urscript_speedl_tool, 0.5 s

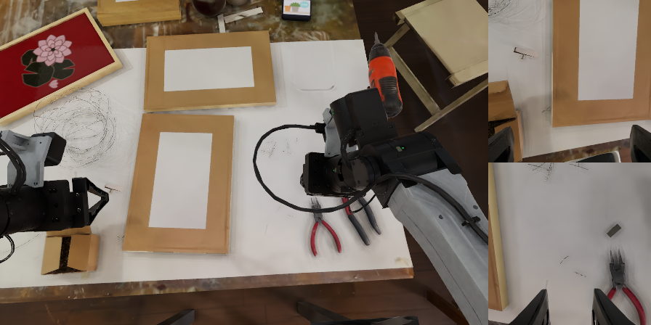R 126 566 169, -26 95 18, 97 26 0, 30. L -263 498 116, 22 92 33, 97 -24 1, 80. Camera 702, 0 94 34, 100 0 0

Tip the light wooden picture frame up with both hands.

speedl(in_tool([-0.081, -0.031, 0.089, 0.09, -0.02, 0.02]), a=5) # right
rq_move(215) # right
speedl(in_tool([-0.047, -0.009, 0.095, -0.12, -0.07, -0.04]), a=5) # left
rq_move(74) # left
